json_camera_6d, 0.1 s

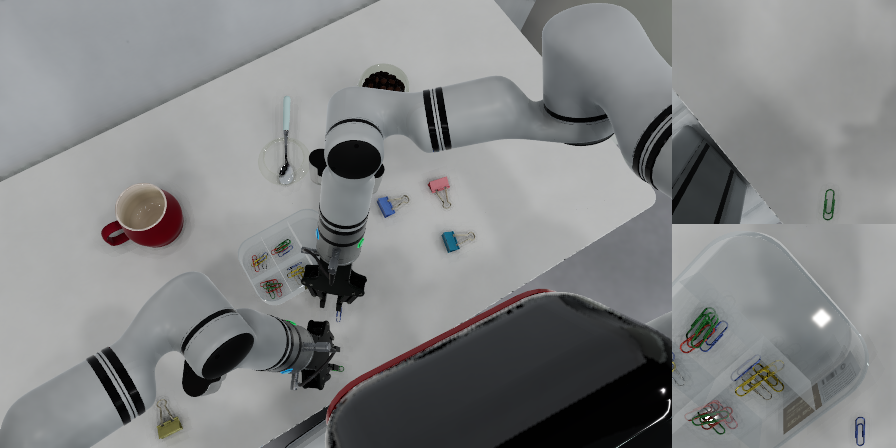R -6 114 754, -7 61 79, 98 19 -7, 17. L -8 192 727, 34 32 88, 9 -95 31, 18. Camera 806, 0 -32 -95
{"right": {"position": [-0.006, 0.114, 0.754], "rotation": [0.190, -0.765, 0.615, 0.979, 0.191, -0.066], "gripper": 0.017}, "left": {"position": [-0.008, 0.192, 0.727], "rotation": [-0.936, 0.029, 0.351, 0.087, -0.947, 0.309], "gripper": 0.018}}

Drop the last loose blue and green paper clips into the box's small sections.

{"right": {"position": [-0.003, 0.122, 0.754], "rotation": [0.153, -0.768, 0.622, 0.987, 0.150, -0.057], "gripper": 0.018}, "left": {"position": [-0.002, 0.198, 0.727], "rotation": [-0.935, 0.029, 0.355, 0.089, -0.946, 0.312], "gripper": 0.018}}
